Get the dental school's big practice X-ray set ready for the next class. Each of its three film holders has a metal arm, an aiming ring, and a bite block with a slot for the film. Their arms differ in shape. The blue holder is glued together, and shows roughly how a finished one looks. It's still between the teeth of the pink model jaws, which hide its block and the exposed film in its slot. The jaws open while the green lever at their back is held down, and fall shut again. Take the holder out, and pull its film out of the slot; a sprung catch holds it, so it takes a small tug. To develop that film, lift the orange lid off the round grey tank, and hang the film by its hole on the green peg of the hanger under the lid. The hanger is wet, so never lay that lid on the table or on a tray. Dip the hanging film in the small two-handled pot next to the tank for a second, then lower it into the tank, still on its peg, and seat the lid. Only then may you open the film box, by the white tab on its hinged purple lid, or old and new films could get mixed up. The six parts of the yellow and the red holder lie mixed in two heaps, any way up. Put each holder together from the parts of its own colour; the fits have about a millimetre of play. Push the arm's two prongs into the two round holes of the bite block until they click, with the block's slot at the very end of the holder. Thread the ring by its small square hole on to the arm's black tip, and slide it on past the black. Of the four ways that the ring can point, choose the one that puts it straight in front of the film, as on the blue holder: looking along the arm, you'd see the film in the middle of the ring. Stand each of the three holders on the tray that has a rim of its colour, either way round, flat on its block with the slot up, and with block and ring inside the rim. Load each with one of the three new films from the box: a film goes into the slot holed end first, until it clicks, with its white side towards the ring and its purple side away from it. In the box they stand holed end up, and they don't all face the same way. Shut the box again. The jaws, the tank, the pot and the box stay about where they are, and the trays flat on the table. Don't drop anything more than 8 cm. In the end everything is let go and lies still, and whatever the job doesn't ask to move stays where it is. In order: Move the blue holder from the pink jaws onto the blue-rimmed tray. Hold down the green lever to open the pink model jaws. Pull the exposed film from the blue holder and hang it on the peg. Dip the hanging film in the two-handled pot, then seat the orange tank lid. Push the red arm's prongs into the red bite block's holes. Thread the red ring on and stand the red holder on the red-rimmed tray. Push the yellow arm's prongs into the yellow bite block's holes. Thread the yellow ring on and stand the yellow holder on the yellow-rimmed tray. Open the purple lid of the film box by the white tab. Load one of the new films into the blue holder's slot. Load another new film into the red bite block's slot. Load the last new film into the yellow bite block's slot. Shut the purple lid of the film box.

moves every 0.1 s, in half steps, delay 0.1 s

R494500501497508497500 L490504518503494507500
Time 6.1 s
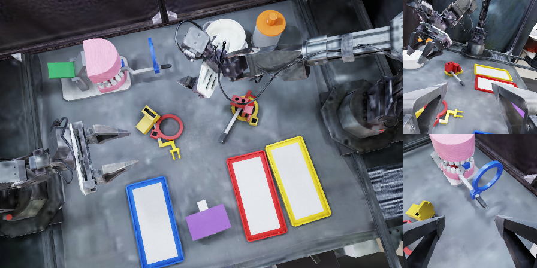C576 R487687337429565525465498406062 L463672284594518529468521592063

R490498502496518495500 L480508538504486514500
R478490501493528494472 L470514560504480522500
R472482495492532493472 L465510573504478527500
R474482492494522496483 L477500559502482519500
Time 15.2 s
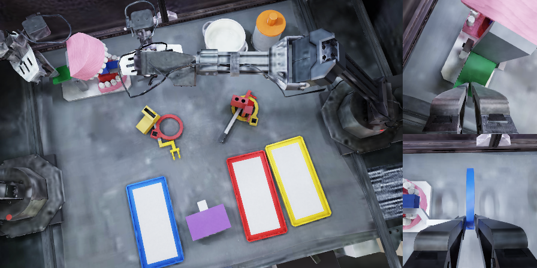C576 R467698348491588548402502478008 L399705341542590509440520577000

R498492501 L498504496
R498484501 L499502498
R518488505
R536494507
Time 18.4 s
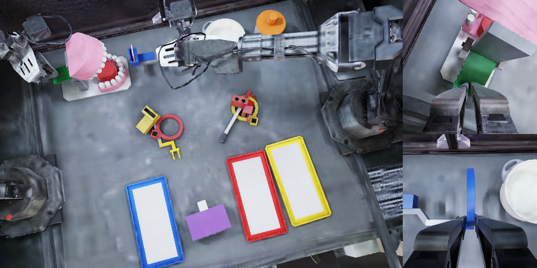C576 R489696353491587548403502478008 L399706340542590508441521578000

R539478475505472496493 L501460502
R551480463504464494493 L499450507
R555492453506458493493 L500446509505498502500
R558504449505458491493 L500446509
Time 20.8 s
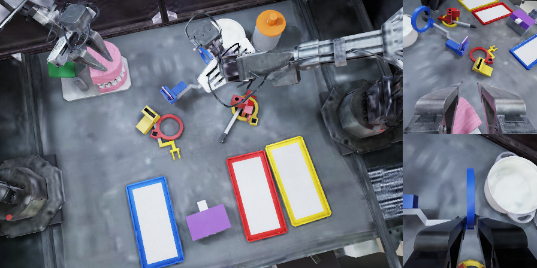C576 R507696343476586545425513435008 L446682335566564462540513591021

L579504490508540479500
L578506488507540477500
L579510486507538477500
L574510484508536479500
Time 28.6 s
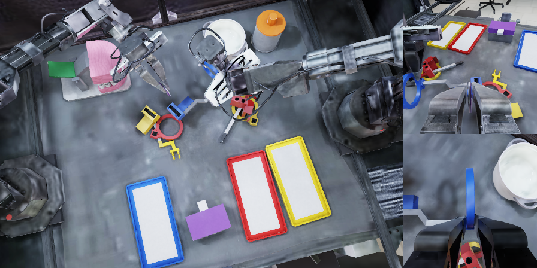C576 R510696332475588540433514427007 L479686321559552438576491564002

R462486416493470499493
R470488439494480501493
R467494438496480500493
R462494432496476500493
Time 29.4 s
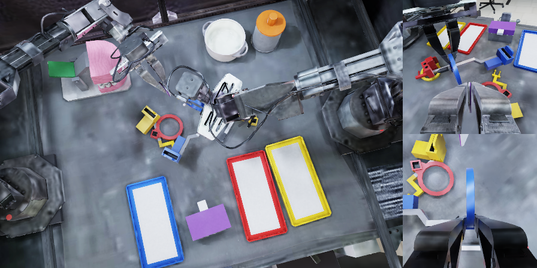C576 R500694311467591527456511411007 L479686321559552438576491564002

R453494418496472500493
R467494434496478500493
R467494434496478500493
R461496430496476500493
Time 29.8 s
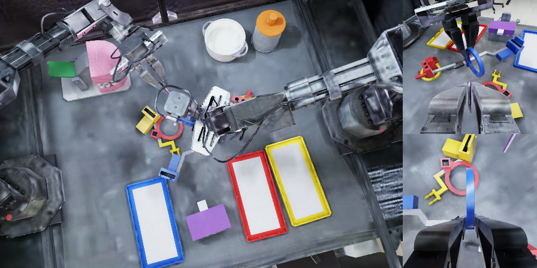C576 R494694301465592521469510405007 L479686321559552438576491564002

R455496417495472503493
R469494433495480503493
R468494431495478503493
R461494425495476504493
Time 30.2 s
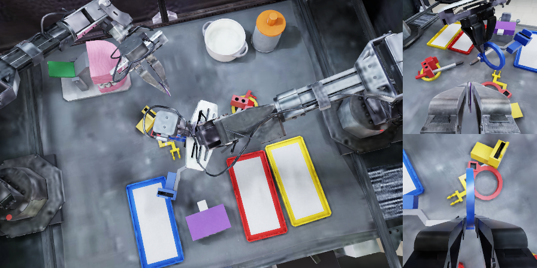C576 R489695291463592514482508402007 L479686321559552438576491564002

R458496418495472504493
R457496407495470504493
R457494407494470505493
R463496420494474505493
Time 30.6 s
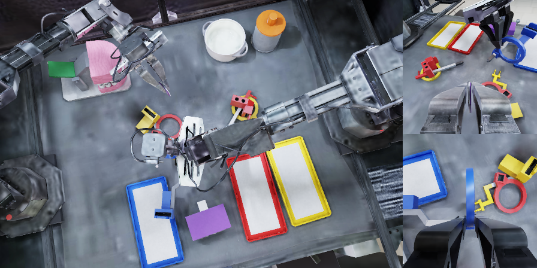C576 R482696279461592507498507400007 L479686321559552438576491564002

R463496420494474507493
R461496419495474509493
R467494429495478509493
R470498435495482509493
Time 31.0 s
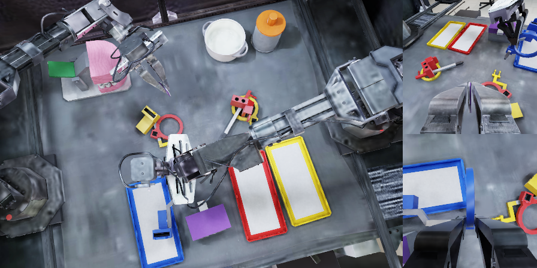C576 R476698269459591501512506401007 L479686321559552438576491564002

R471498443495484509493
R474496448494486507493
R480496452494486507493
R486490465494490507493
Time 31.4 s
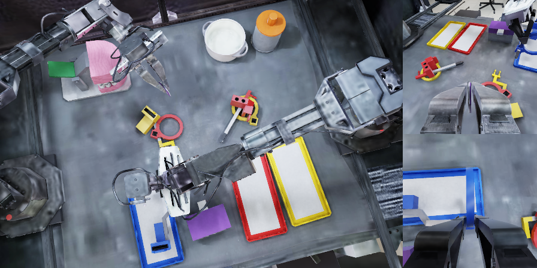C576 R473700263457590497520506402007 L479686321559552438576491564002

R488492470494494507493
R487494473496494506493
R488498470496494506493
R488496470496494506493
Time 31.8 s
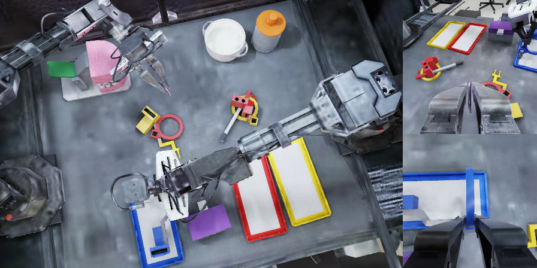C576 R471702261455589495522506403007 L479686321559552438576491564002

R488496470494494507493
R488494470494494507493
R491490476496494506493
R494488478497496503493
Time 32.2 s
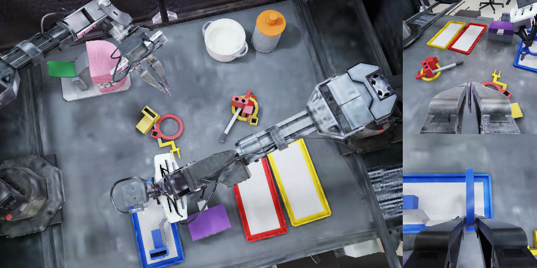C576 R470704260454589494524506403007 L479686321559552438576491564002

R496484478497496503493
R497484479497496503493
R497484479495498504493
R498484481
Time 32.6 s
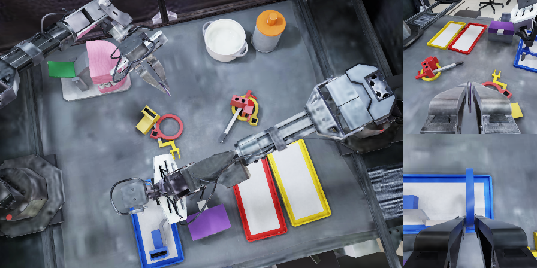C576 R470704259454589493525506403007 L479686321559552438576491564002

R497484484
R499488489
R499492494
R499494498
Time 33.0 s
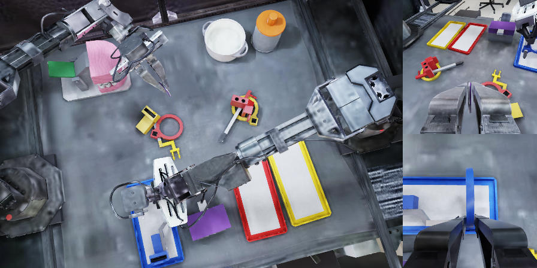C576 R470703257453588492525505403007 L479686321559552438576491564002

R498494501
R499494503
R498494501
R499494503
R498494501
R499496503
R498496501
R499496503
R498496501
hold
R500496500
R498496501
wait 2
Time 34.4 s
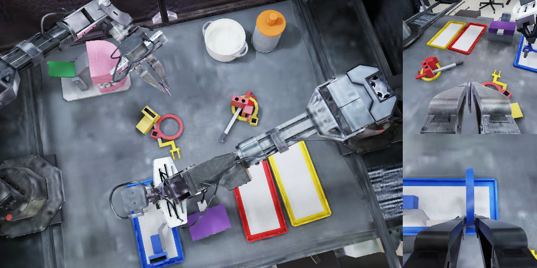C576 R470702257453588492525504403007 L479686321559552438576491564002

hold
R500512500
R500522500
R501524502
R505534502
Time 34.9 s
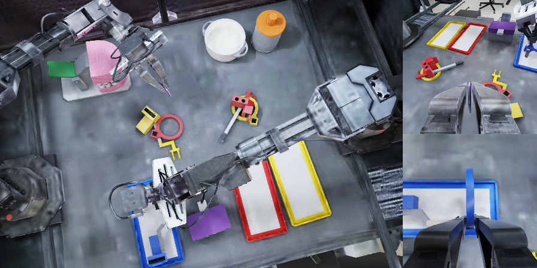C576 R469702256451587491525504403007 L479686321559552438576491564002

R507540506501500497493
R509542505
R510542507
R509540505
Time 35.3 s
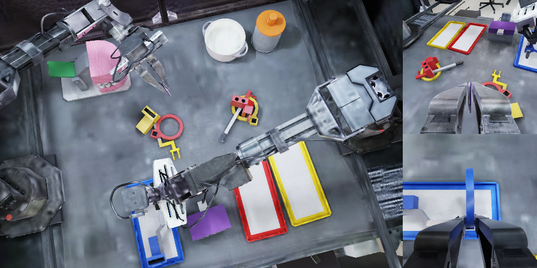C576 R469703256450586490525503403007 L479686321559552438576491564002

R509544505
R509542505
R510542507504500494493
R511542506504502494493
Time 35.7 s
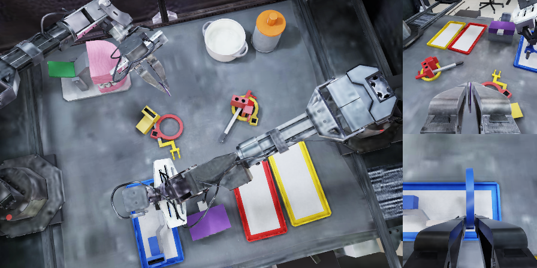C576 R469704256449585489525503403007 L479686321559552438576491564002

R511542506504502494493
R510540507504500494493
R510538507504500494493
R509530505504498494493
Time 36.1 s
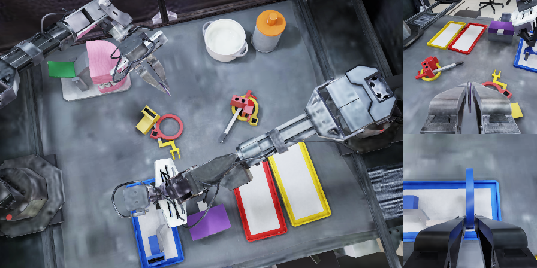C576 R469706257450586490524503403007 L479686321559552438576491564002

R505518502503498497514
R503510501501500497514
R501506502499500498510
R503506501
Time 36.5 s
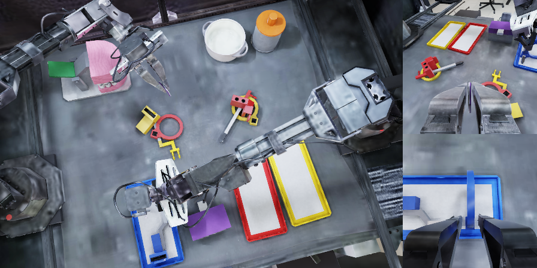C576 R470708257451587491524503403020 L479686321559552438576491564002

hold
hold
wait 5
R511480504
R523460507
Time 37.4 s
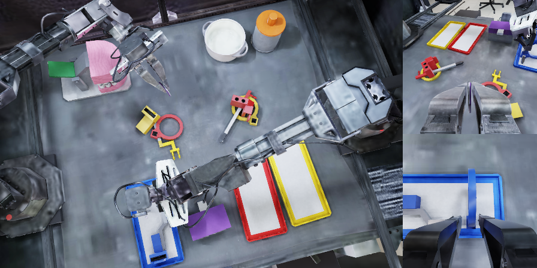C576 R470709257452587491525503403020 L479686321559552438576491564002

R532444527500506500500
R537432542497510499500
R528444542497510499500
R527452554497514497500
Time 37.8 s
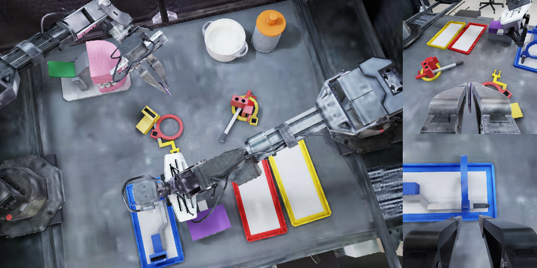C576 R477703263455589493522503403020 L479686321559552438576491564002

R532458560496516495500
R538456568496518495500
R540456572496518495527
R541458574495518494527
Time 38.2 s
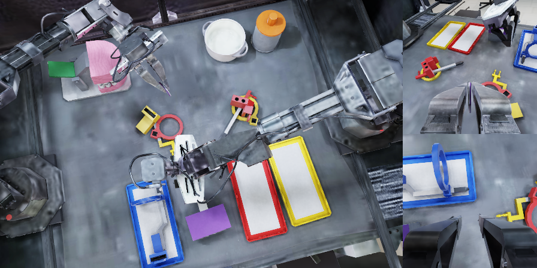C576 R483699274458591496513502401030 L479686321559552438576491564002

R540460572495518494516
R540462572495518494500
R542464571497516495500
R542464571497516495500
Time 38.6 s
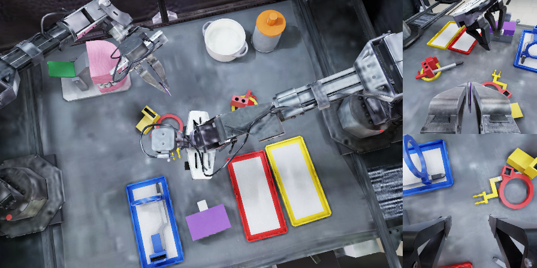C576 R490694286463593498502499400046 L479686321559552438576491564002

R542468571497516495500
R542468571497514495500
R542470573497514493500
R528478547497510495500
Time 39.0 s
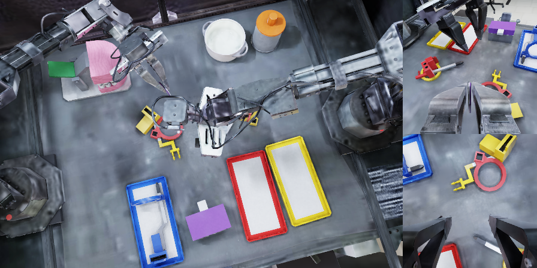C576 R498690299467594500494498400046 L479686321559552438576491564002

R528480547498512496500
R533480553497512495500
R540476568497514493500
R526482552498512496500
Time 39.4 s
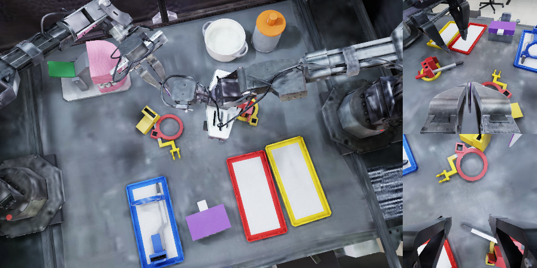C576 R503687308471596501487497401046 L479686321559552438576491564002

R528484551498512496500
R535484552499510494500
R542480567498514492500
R529484548497512495500
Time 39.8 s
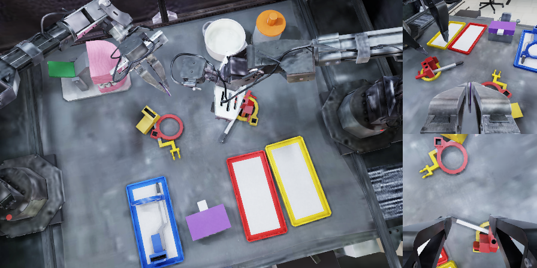C576 R509685318475597502480497402046 L479686321559552438576491564002

R529488548497512495500
R533486553497512495500
R541484569498514492500
R530488550497510495500
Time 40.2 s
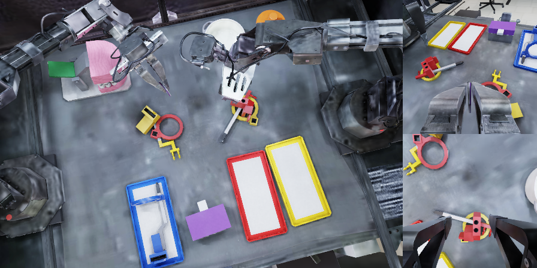C576 R515682327478598503472497404046 L479686321559552438576491564002

R531490548497510495500
R533488553497512495500
R539486566498516492500
R544488572498518490500
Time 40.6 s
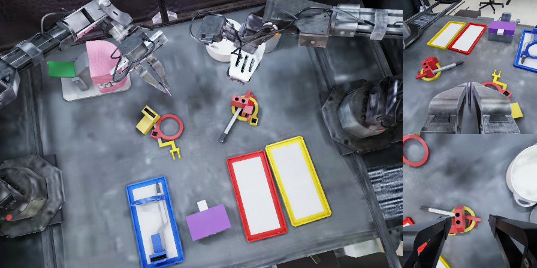C576 R521681337483598503465497406046 L479686321559552438576491564002

R542488573498516492500
R536486565497514495500
R535484567497514495500
R534484568497514495500
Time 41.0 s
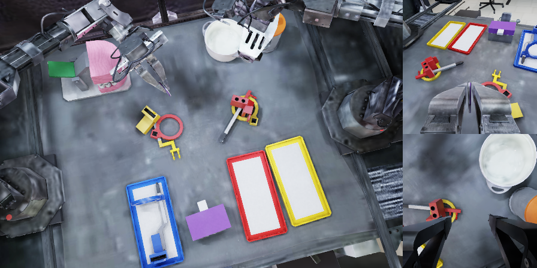C576 R529680348489599503457498410046 L479686321559552438576491564002

R528486562498514496500
R529490564499514494500
R533494566498514492500
R526498556498512492500
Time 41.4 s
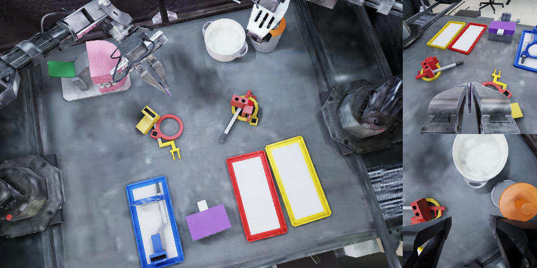C576 R535678359493600503450499414046 L479686321559552438576491564002

R529504559498514492500
R528506560499512494500
R523506549497510495500
R518508544497510495500
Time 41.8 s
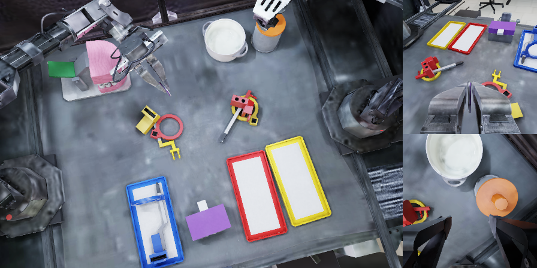C576 R541679369497600502443500418046 L479686321559552438576491564002

R515512537497508495500
R514512535500508496500
R512510532500506496500
R504506522
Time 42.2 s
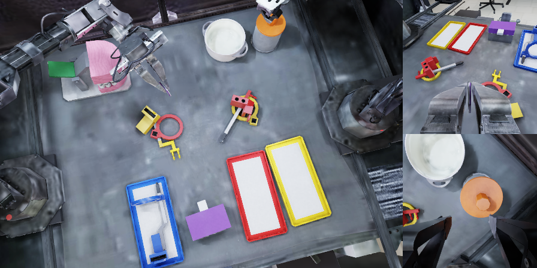C576 R544681374500600502440501420046 L479686321559552438576491564002

R499508516
R500510513500502500500
R502514514
R504518514499504498500
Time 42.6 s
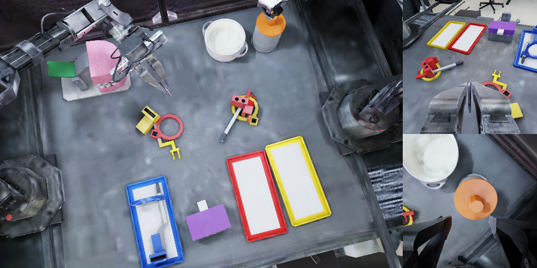C576 R544682376500600502439502421046 L479686321559552438576491564002

R505520511
R504520509
R503516505
R502512504
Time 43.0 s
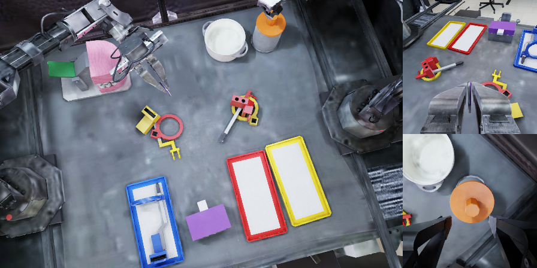C576 R545683377500600502438502421046 L479686321559552438576491564002

R502510504
R503508501
R503508501
R503508501
R501506502
hold
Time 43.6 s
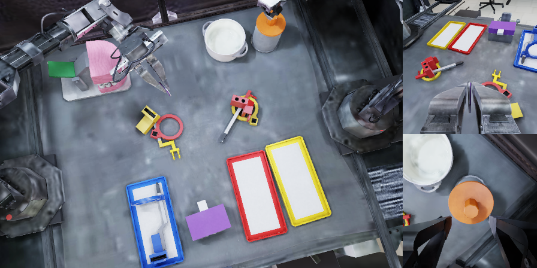C576 R545684377501600501438502422046 L479686321559552438576491564002

hold
hold
hold
R499514498
R499528498
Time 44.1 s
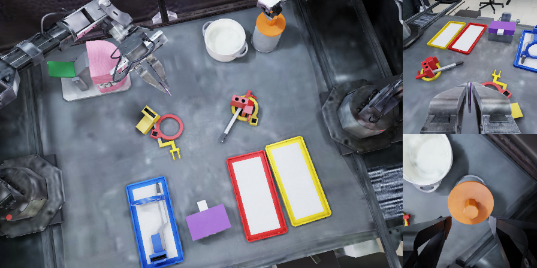C576 R545685377501600501438502422046 L479686321559552438576491564002

R501540497
R501542497
R499536498
R501530497
